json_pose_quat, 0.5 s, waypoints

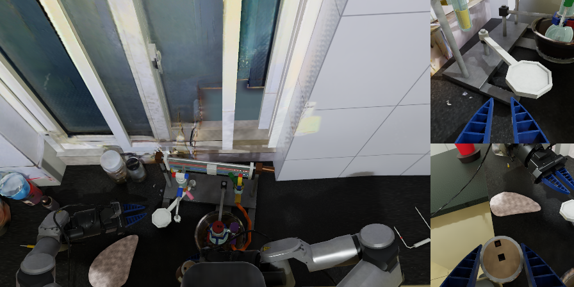R 186 72 195, 5 88 -46, 97 -16 -20, 48. L 398 256 90, 30 -88 -37, -95 -33 0, 21. Camera 45 -24 1316, 45 1 -89, -1 -100 -2
{"right": {"position": [0.186, 0.072, 0.195], "rotation": [0.395, -0.685, -0.513, -0.335], "gripper": 0.048}, "left": {"position": [0.398, 0.256, 0.090], "rotation": [0.324, 0.674, -0.482, 0.456], "gripper": 0.021}}

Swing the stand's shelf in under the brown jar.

{"right": {"position": [0.303, 0.116, 0.116], "rotation": [0.213, -0.771, -0.510, -0.317], "gripper": 0.004}, "left": {"gripper": 0.022}}
